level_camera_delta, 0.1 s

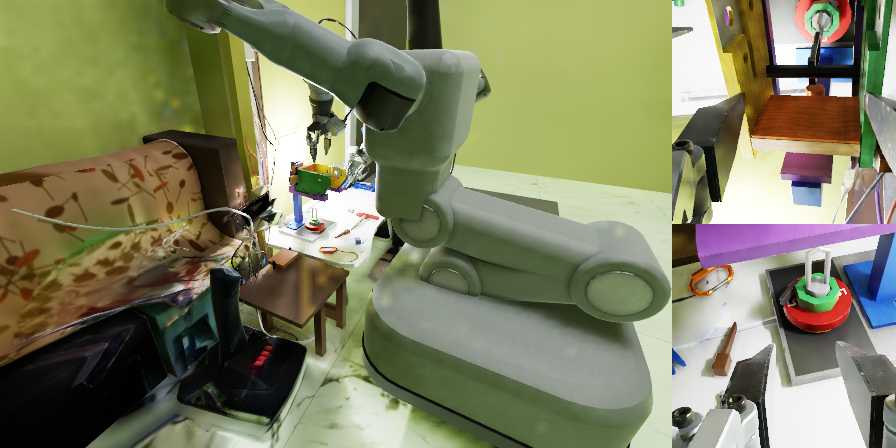R 26 428 1123, -55 56 -62, -74 1 67, 31. L -52 279 1003, -5 96 26, -60 17 -78, 58. Camera 567, 0 46 89, 100 1 0

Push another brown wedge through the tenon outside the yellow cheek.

R519521486500506500499 L504472492510504498540
